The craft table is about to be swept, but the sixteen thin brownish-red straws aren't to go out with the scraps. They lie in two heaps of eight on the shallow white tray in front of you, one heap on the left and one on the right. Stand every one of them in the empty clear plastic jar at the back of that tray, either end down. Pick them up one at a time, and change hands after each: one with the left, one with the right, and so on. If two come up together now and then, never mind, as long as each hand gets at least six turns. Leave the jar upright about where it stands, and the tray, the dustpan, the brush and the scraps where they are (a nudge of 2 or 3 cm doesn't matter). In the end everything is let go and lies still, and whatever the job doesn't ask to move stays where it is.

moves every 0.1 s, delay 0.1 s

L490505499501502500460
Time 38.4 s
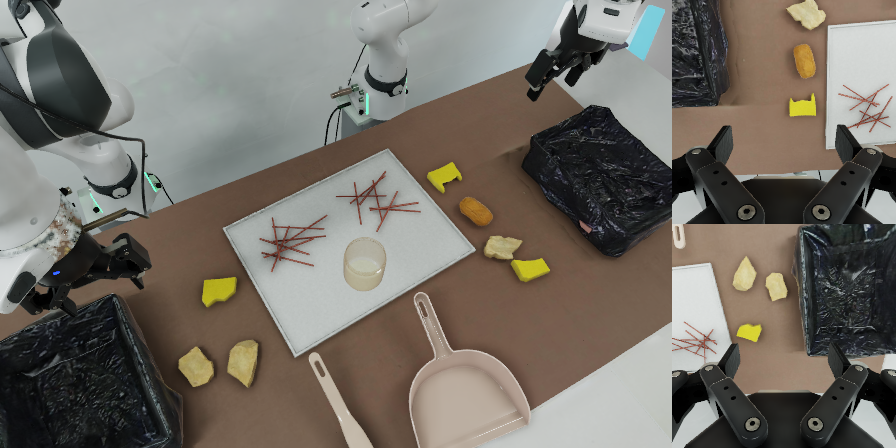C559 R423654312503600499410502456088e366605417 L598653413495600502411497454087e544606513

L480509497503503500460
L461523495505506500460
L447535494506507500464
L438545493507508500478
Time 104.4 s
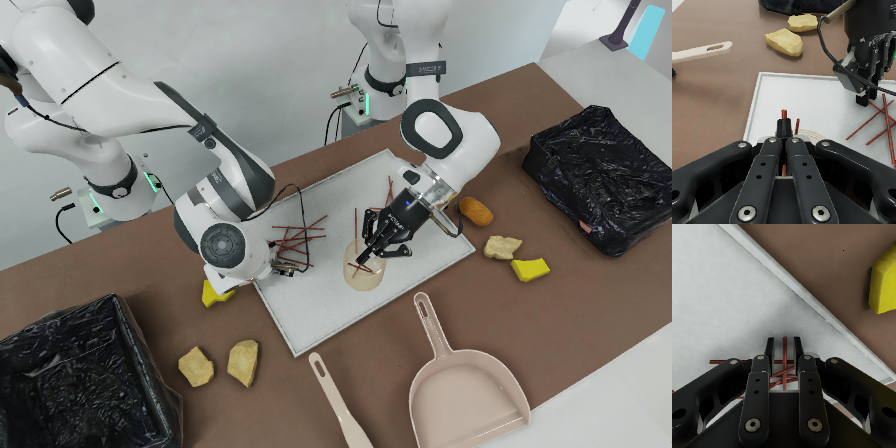C559 R466739366509594533403500525006e382611406 L512710355434557451440500580001e536614488

R500503501500501501494
R500503502
R500503502
R500503502
R500503502
R500503502
R500503502
R500503502
R500503502
R500503502
R500503502
R500503502
R500503502
R500503502
R500503502
R500503502
R500503502
R500496501499501501498 L499499501500500500521
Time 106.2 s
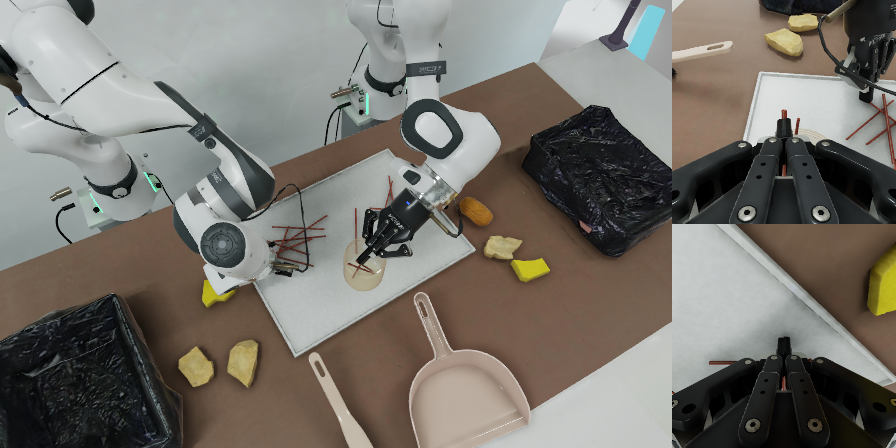C559 R466739366509594533403500525002e382611406 L513710355434557451440500580001e536614488

R500489501 L499499501500500500521
R501477500491500503498 L499491505503498499520
R502464499483500505498 L499483508506496498508
R506448498477497504498 L499477516510493496500
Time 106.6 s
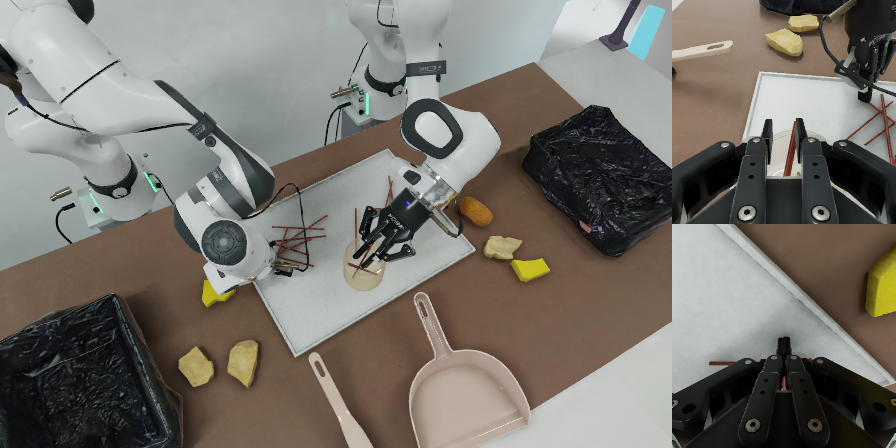C559 R465738365507595530403500524002e381611408 L512709355434557451439498579022e536613489

R509436500475493502498 L500474522513491494500
R510430500478484497498 L501478528515488492500
R511429498481477493498 L501483532516487492500
R512434495488469489498 L501490533516486491500
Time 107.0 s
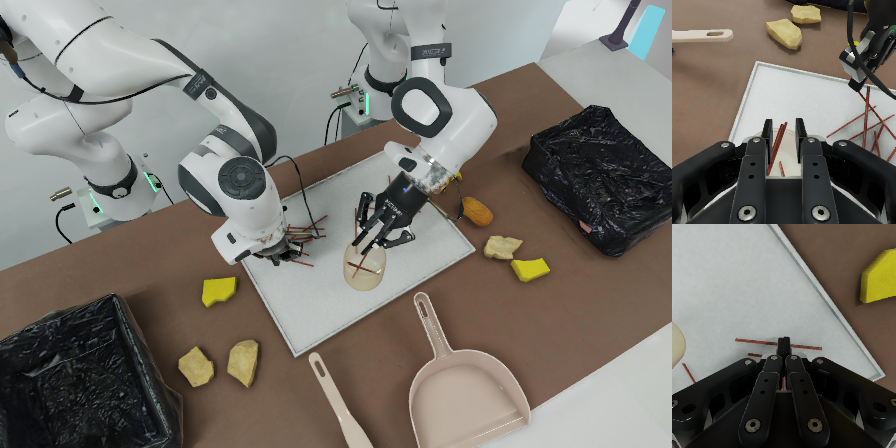C559 R470722363505600508401504512002e377607417 L512703360441567455432489573022e537610496

R514440493493463487498 L501495534515486491500
R519447493497459484498 L501500533514485491500
R525450495500457482498 L501502532513484491500
R530453496500456480498 L501505531513484490500
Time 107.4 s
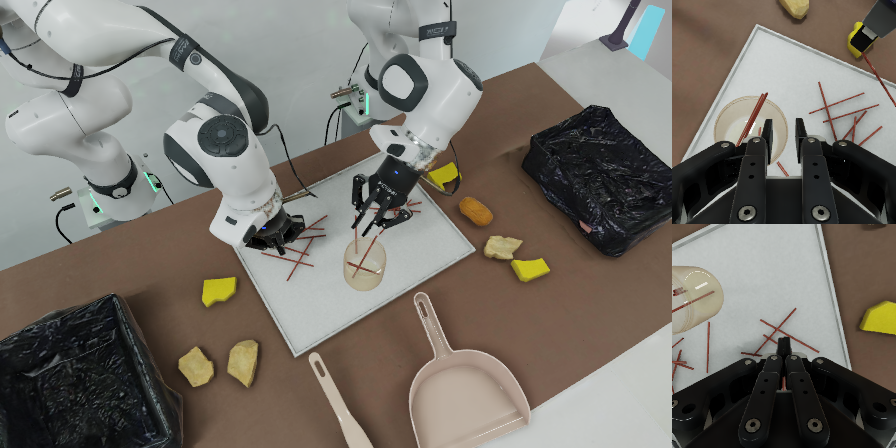C559 R475707361516599502406516472002e372605425 L512702370453579461421482559022e538607505

R533455499500456479498 L501506530512484490500
R535457502498456478498 L500507529511484490500
R537459505497455477498 L501508528510484490500
R541462506495456476498 L502511528509484490500
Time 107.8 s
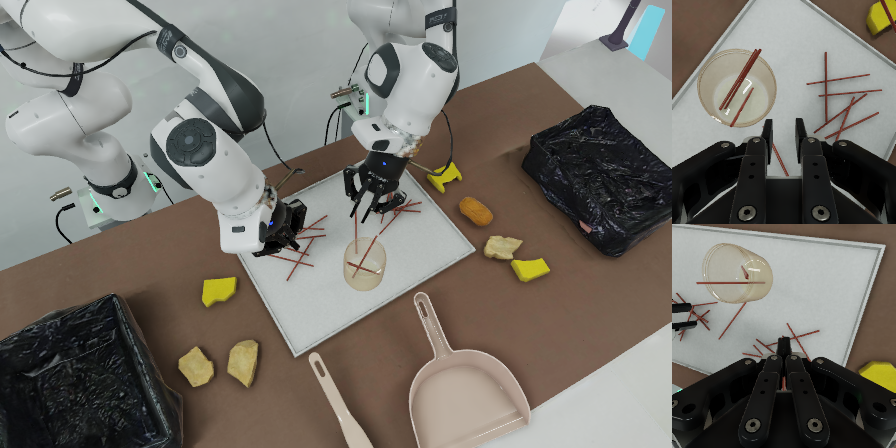C559 R483696358534594510434531432002e371605424 L512705379467589468411482542022e539606510

R544465507493457475498 L504513527509484490500
R548468508492458474498 L504516527508484490500
R551470509490459473498 L504518527508484490500
R555472511489461472498 L504521527508485490500
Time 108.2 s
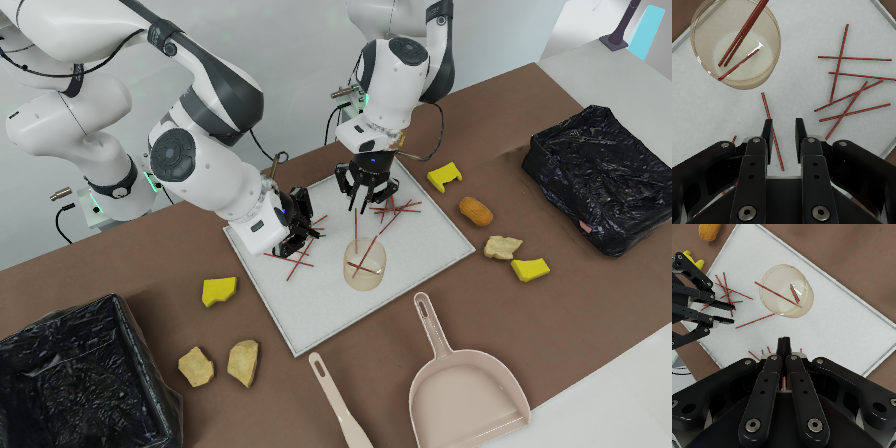C559 R493687359549585519479533408002e372605422 L512710387481595474404487523022e538605513

R558473512488463471498 L504523526507486490500
R563476516487467471498 L505526524506487491500
R567478519487470472498 L504530523505488491500
R566482523489477476498 L504535520504491492500
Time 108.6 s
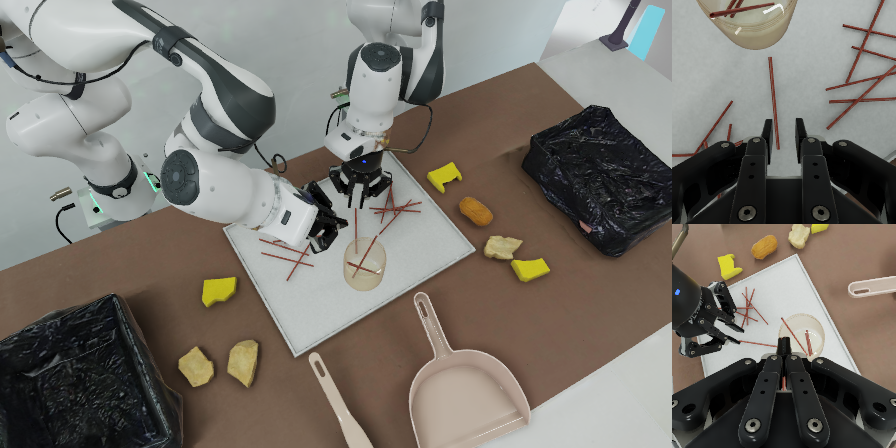C559 R506683362561574528523518404002e377607417 L512719395493598480400494507022e537605514

R563484525491482480498 L504539516502493494500
R553486522495488485498 L503537508500497496500
R543486519498492489498 L502534501499499497500
R530485512501495492498 L502523496
